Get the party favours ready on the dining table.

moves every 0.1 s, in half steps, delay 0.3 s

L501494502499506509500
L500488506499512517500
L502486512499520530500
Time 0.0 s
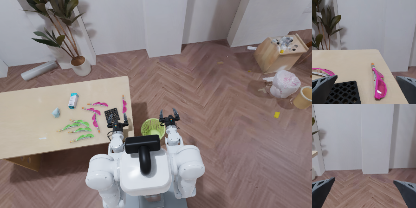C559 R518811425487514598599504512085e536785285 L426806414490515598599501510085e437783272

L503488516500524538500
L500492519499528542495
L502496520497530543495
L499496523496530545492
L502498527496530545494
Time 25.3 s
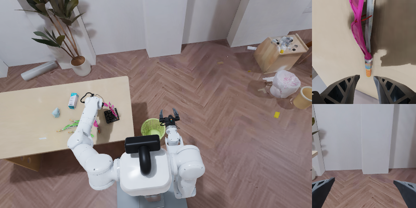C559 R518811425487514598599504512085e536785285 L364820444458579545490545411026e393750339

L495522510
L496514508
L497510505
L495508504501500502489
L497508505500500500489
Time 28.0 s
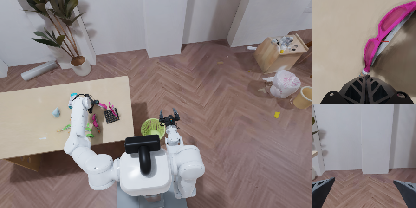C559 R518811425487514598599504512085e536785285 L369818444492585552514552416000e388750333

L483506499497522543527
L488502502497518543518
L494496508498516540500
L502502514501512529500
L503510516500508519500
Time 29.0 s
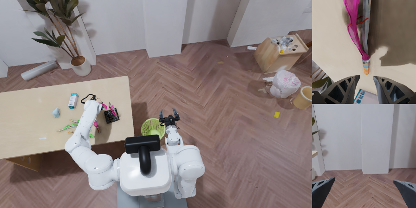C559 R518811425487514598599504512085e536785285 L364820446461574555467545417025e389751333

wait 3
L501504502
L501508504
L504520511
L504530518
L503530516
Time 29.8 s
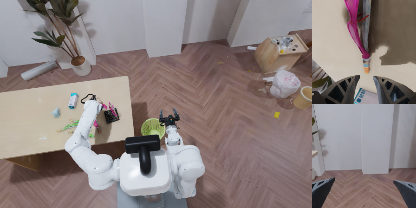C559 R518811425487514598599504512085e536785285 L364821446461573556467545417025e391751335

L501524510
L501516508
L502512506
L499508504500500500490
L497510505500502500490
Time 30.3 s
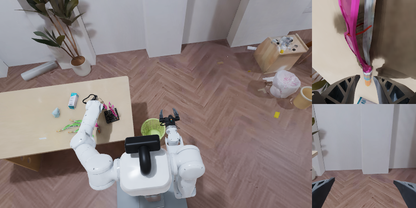C559 R518811425487514598599504512085e536785285 L364826449461573556467545417025e395752339

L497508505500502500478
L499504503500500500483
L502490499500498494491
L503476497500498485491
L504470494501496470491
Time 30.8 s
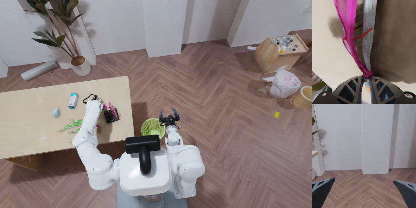C559 R518811425487514598599504512085e536785285 L364828451461573556466545417009e396752340

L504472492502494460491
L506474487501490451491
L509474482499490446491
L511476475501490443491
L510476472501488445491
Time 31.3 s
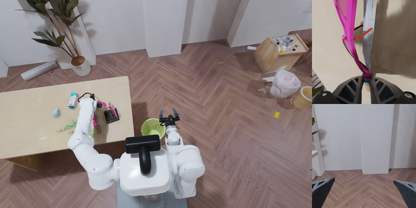C559 R518811425487514598599504512085e536785285 L366822448482582554484552416009e392750337

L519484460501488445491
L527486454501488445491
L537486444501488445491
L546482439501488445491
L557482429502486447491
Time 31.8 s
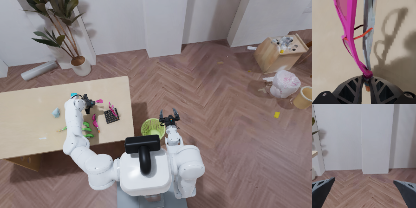C559 R518811425487514598599504512085e536785285 L372816440520581555520552417009e386750330

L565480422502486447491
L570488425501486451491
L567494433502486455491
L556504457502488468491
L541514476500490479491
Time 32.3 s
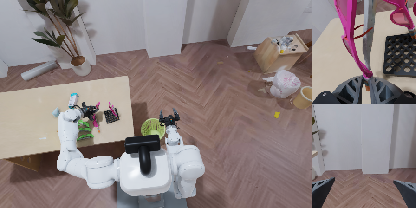C559 R518811425487514598599504512085e536785285 L388809424549561562553535423009e381756312

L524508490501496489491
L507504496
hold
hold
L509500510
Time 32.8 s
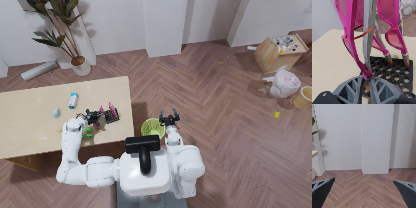C559 R518811425487514598599504512085e536785285 L397811418555552566563526427009e382761301

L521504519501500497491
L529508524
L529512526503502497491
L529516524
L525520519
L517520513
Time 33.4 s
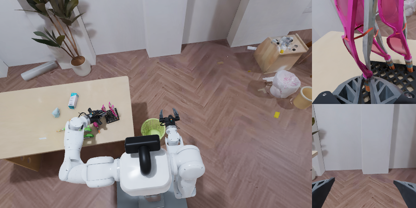C559 R518811425487514598599504512085e536785285 L402812422556550566563526427009e384763304

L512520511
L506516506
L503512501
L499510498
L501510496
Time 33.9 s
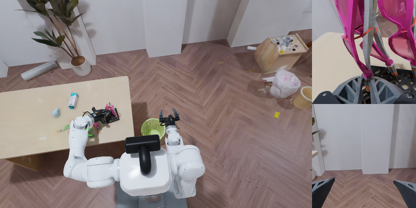C559 R518811425487514598599504512085e536785285 L406817425556550566563526427009e387765308

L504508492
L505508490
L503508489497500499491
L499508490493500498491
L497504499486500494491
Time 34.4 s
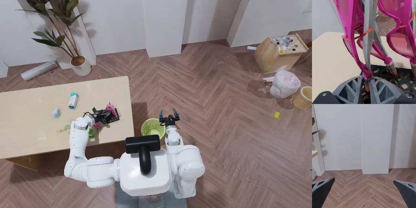C559 R518811425487514598599504512085e536785285 L406818425556549566563527427009e388765308

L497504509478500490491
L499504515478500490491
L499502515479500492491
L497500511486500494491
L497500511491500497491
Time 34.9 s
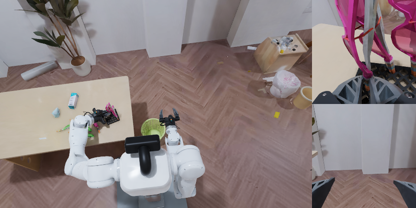C559 R518811425487514598599504512085e536785285 L406820424559555559564512424009e388764312

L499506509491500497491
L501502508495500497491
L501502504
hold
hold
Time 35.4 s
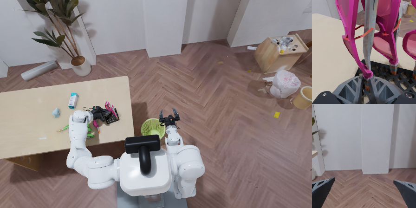C559 R518811425487514598599504512085e536785285 L405820427561558553564503423009e389762320

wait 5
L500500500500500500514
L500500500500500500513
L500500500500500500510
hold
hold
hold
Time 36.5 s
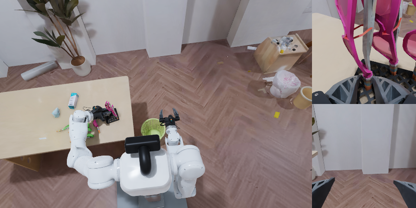C559 R518811425487514598599504512085e536785285 L405821427561559553564502423021e390762320

hold
L489490485502498493500
L476478470504496486500
L464474453506488473500
L467470443506482460500
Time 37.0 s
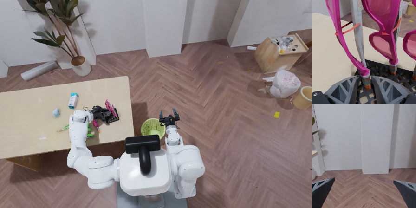C559 R518811425487514598599504512085e536785285 L405819426563557553564501423021e389763317

L464470421500474460500
L463464409494466462500
L466470406483462474500
L473480408472462484500
L481486428465466496500
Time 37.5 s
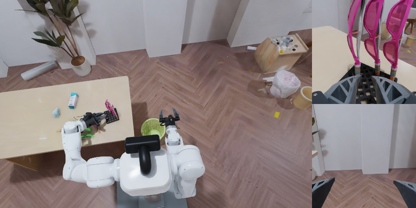C559 R518811425487514598599504512085e536785285 L396809409563534569577477441021e386764296

L487496447459468505500
L492498469459472509500
L494504481457474511500
L495506491458476513500
L498502501459478517500
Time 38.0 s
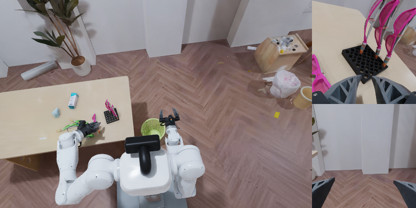C559 R518811425487514598599504512085e536785285 L391808395543556571590463476021e385762277

L498502507459480517500e430432550
L496512499452482522500e415406569
L494520496447482523505e429408594
L492520496443482527505e452430614
L484516497440480530500e480458628
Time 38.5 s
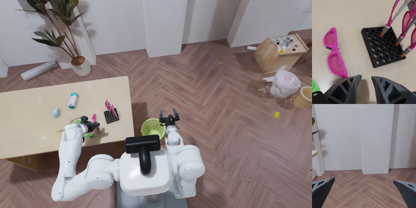C559 R518811425487514598599504512085e536785285 L390811395522583552595470508021e380757284

L484510501440480530500e503480635
L487504506442482529500e520486643
L490504509442482529500e525462651
L492500513447484525500e525424650
L483498514454486525500e534406640
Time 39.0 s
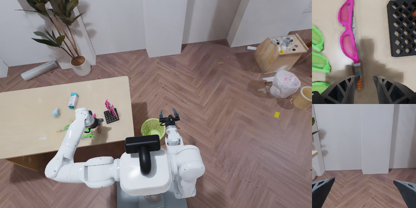C559 R518811425487514598599504512085e536785285 L389817393500599511595496531026e375745309

L476500510466488524500e537422610
L474498510475490521500e541446581
L481496506488494510500
L490498501
L496500499
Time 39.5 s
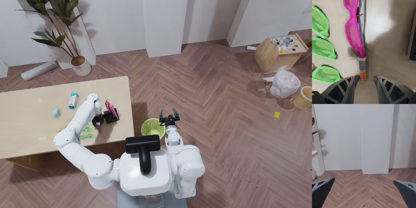C559 R518811425487514598599504512085e536785285 L389819394485596475590524537026e381734335

hold
hold
hold
L499510498
L497520497
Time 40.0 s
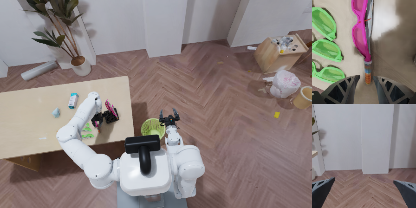C559 R518811425487514598599504512085e536785285 L387819394484595474589525538026e384732339

L496532493500502500500
L493536492e505494509
L496532493e506488513
L489520497
L494514500
L497512497
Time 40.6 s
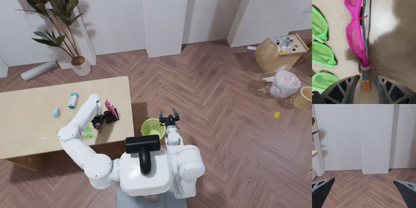C559 R518811425487514598599504512085e536785285 L387826393484595474590525537026e384732340

L498510494498500501490
L501508496498500501490e505488509
L501508497500500500478e503484510
L496500501501500502483
L497486499504504501491
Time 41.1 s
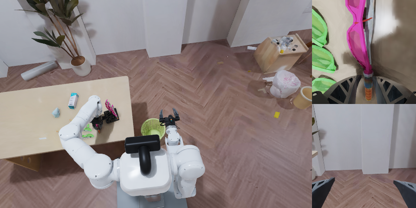C559 R518811425487514598599504512085e536785285 L386828393484595473590525537017e385731340

L499474498510508499491
L502474499522516497491
L506478500530522497491
L511484494536530495491
L513488494540534494491
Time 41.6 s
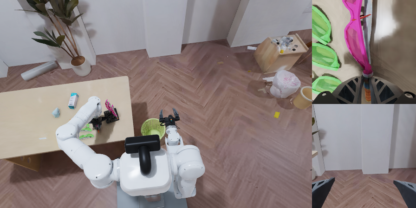C559 R518811425487514598599504512085e536785285 L385825393481597486592522531010e379727333

L514494491537534492491
L515496493536536493491
L512496498536536493491
L511498501535536491491
L510498505533536492491
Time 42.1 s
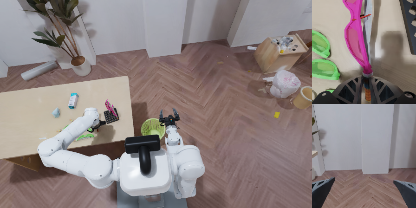C559 R518811425487514598599504512085e536785285 L386822394487596523599512509010e369723315

L508496512533536492491
L507490523531538492491
L502486527531538492491
L503482535531538492491
L501484535530538495491
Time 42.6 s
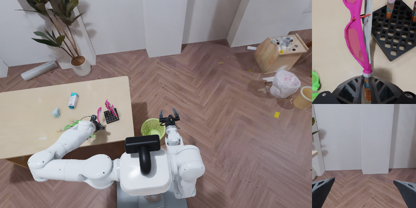C559 R518811425487514598599504512085e536785285 L390819399508583555597506476010e366721302

L503482541530540495491
L503484541529540493491
L500486540529540493491
L501490535528540495491
L502496531524538497491
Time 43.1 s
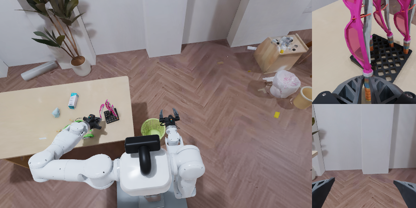C559 R518811425487514598599504512085e536785285 L393812410538562569582511444010e367723304

L501500529523536495491
L500504525518526496491
L498510521513516500491
L501506510506508500491
L499504503
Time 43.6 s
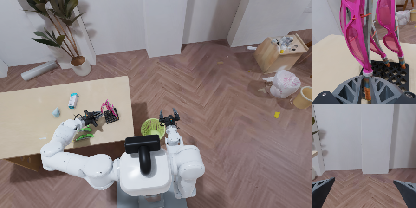C559 R518811425487514598599504512085e536785285 L395810418564544563560523423010e370730317

hold
hold
hold
hold
L516504499504500492491
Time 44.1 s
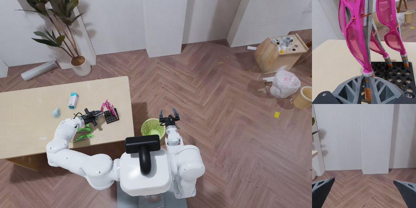C559 R518811425487514598599504512085e536785285 L395810419566542562557525422010e373734321

L535506497508500487491
L546514494512500484491
L548516493513498483491
L542524493512498484491
L538526494512500484491
L526526496506500492491e518542498
L518526496e510530493
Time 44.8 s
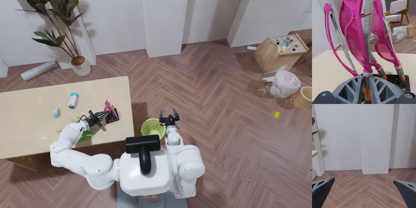C559 R518811425487514598599504512085e536785285 L405813419570525566562525425010e375739322

L504514501
L504512499
L501510497
L501510496
L502508493
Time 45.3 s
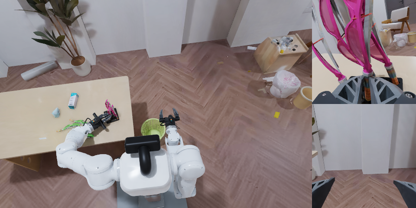C559 R518811425487514598599504512085e536785285 L409818418571521567562525426010e379746322

L503508489
L504508486496500499491e496510482
L502510487493500498491e496510480
L500510494484500495491
L500514500477500493491
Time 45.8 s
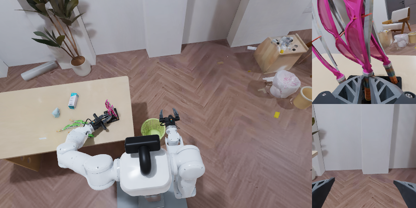C559 R518811425487514598599504512085e536785285 L410818417571521567563525426010e379747322

L497516505474500491491
L496504514478498490491
L498496513488498495491
L497498511493500498491
L497502511491500497491
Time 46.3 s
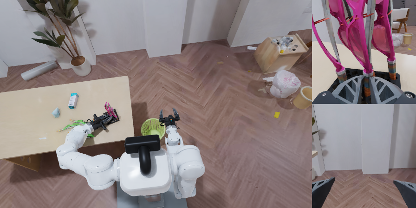C559 R518811425487514598599504512085e536785285 L409821417572528563565505424010e379748321

L499500509
hold
hold
hold
hold
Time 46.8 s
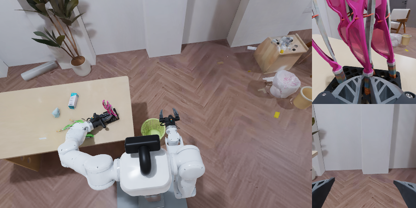C559 R518811425487514598599504512085e536785285 L409821419573530562565500424010e381748323

L499500503500500500514
L498500501500500500513
L500500500500500500509
hold
hold
hold
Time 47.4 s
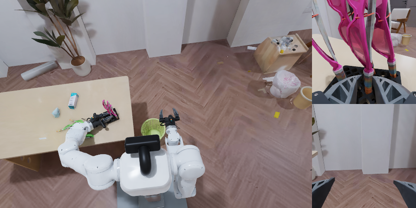C559 R518811425487514598599504512085e536785285 L409821419573530562565500424021e380747323

L487494494499502509500
L474490485495502516500
L464486484491504530500
L464488484487508540500
L458482488486510542500
L454484487485510545500
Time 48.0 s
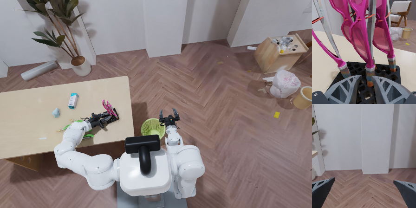C559 R518811425487514598599504512085e536785285 L404821416569543559563505423021e376742321

L448482487486510547500
L444482489486512547500
L437484487486512547500
L432486484483510545500
L428488477483510545500
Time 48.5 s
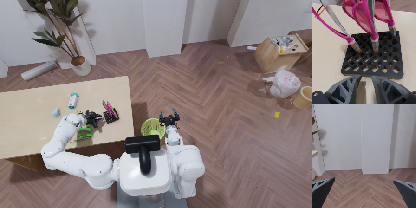C559 R518811425487514598599504512085e536785285 L389819412547576544551517416021e370729317

L425488476483512545500
L421490469480512544505
L420490467480512544505e499496498
L423494462480512544500e499500498
L426498459480512542500
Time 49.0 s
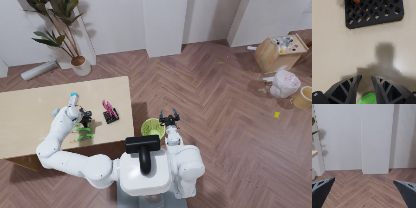C559 R518811425487514598599504512085e536785285 L369817405513596526533520408023e369723316

L427500454476512543500
L430500457476512543500
L445504465477512539500
L454508468477512535500
L470514478483510526500
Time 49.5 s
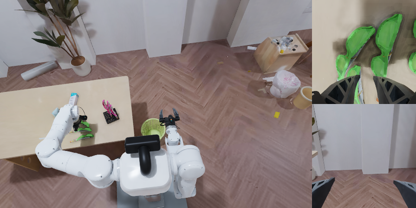C559 R518811425487514598599504512085e536785285 L346816393470595505514510401025e370722318

L477518482487506519500
L490512488492502509500
L498506492
hold
hold
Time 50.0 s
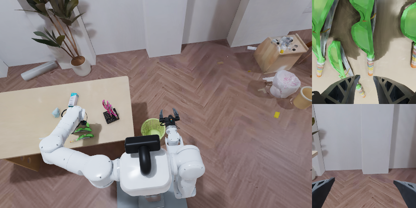C559 R518811425487514598599504512085e536785285 L339819389453588497507500400025e371723322

hold
L499516496
L496530495
L498536494
L496536495
L497530499
L499526498
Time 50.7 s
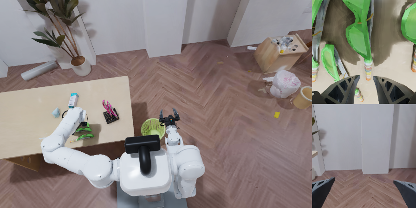C559 R518811425487514598599504512085e536785285 L339824388453588497508500400025e372725323

L500518500
L499512498
L500506500500498500490
L502504499500498500490
L503502501500500500478
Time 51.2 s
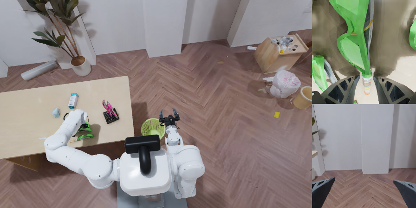C559 R518811425487514598599504512085e536785285 L338828387453588496508500400025e373727325

L502502499500500500483
L503502501500500500491
L503502501499502498491
L502500499499502498491
L509488501503500495491
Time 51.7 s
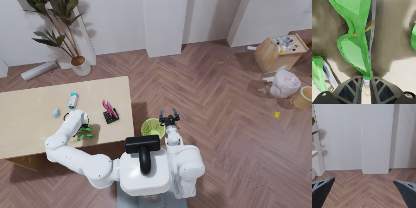C559 R518811425487514598599504512085e536785285 L338829387453588496509500400010e373727324

L516474503505498490491
L534466514514494477491
L550464520521492466491
L569466526525492459491
L583470530526492456491
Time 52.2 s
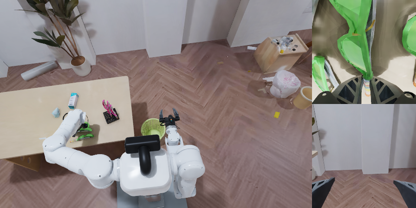C559 R518811425487514598599504512085e536785285 L342826387462592498511502401009e371725321

L590472532528492455491
L591476530526492456491
L587478529526490456491
L583476530525490454491
L572476527526490456491
